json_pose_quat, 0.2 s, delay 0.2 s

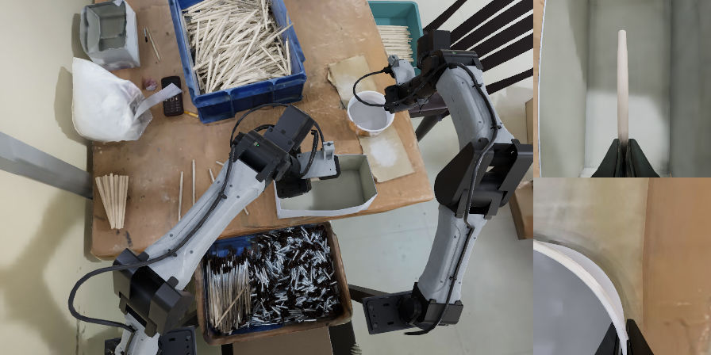R 526 -388 41, 23 12 -97, 15 -99 -8, 5. L 325 -98 125, -1 -46 -89, -100 1 1, 6. Camera 150 12 760, 29 -4 -96, -15 -99 0
{"right": {"position": [0.526, -0.388, 0.041], "rotation": [0.050, -0.989, -0.070, -0.120], "gripper": 0.005}, "left": {"position": [0.325, -0.098, 0.125], "rotation": [0.174, 0.684, -0.689, 0.165], "gripper": 0.006}}

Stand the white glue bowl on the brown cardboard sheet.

{"right": {"position": [0.535, -0.398, 0.045], "rotation": [0.059, -0.985, -0.078, -0.140], "gripper": 0.000}, "left": {"position": [0.318, -0.135, 0.085], "rotation": [0.189, 0.667, -0.700, 0.172], "gripper": 0.000}}
